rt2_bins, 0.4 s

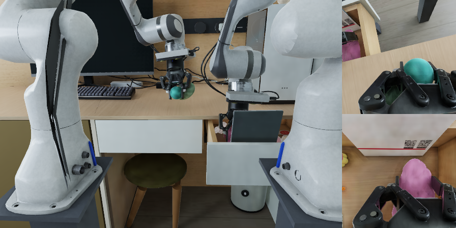R 314 -191 -65, -35 7 -94, 2 100 7, 67. L 470 37 64, -41 -3 -91, 22 97 -13, 51. Camera -525 -8 348, 94 7 -34, 6 -100 -3

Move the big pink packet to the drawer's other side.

0 128 128 128 128 128 128 176 128 128 128 128 128 128 220
